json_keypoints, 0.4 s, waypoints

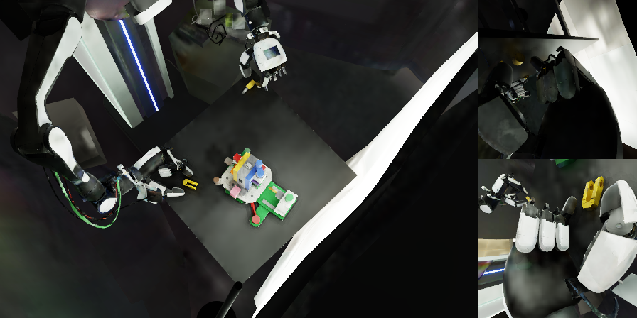R 384 -192 25, 64 29 -71, 42 -91 1, 42, tips 36 107 70, 39 40 77, 22 74 5, 36 74 -9, 47 74 -25. L 292 190 25, 0 -80 -61, 100 1 -1, 31, tips 43 -101 76, 42 -42 78, 28 -73 16, 41 -70 3, 56 -67 -11. Camera 691 -271 1244, -19 19 -96, 70 71 0
{"right": {"points": [307.0, -227.4, 109.5, 371.3, -164.4, 24.4, 397.1, -220.2, 24.7], "thumb": [36.0, 106.7, 70.3], "index": [39.3, 40.0, 76.6], "middle": [21.7, 74.2, 4.8], "ring": [36.2, 73.7, -9.3], "little": [47.1, 74.0, -25.0]}, "left": {"points": [292.4, 285.1, 98.0, 317.9, 189.8, 24.9, 266.4, 189.5, 25.6], "thumb": [43.1, -101.3, 75.7], "index": [42.4, -42.2, 77.5], "middle": [27.9, -72.7, 16.4], "ring": [41.3, -70.2, 2.7], "little": [55.7, -67.4, -11.5]}}

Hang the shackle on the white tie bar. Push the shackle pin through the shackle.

{"right": {"points": [309.7, -224.1, 97.4, 374.6, -162.8, 12.2, 398.5, -215.2, 12.2], "thumb": [35.9, 107.1, 70.3], "index": [39.3, 39.7, 76.7]}, "left": {"points": [292.1, 279.7, 87.3, 320.2, 184.1, 14.9, 264.5, 183.7, 15.1], "thumb": [43.1, -100.4, 75.6], "index": [42.4, -42.6, 77.4]}}
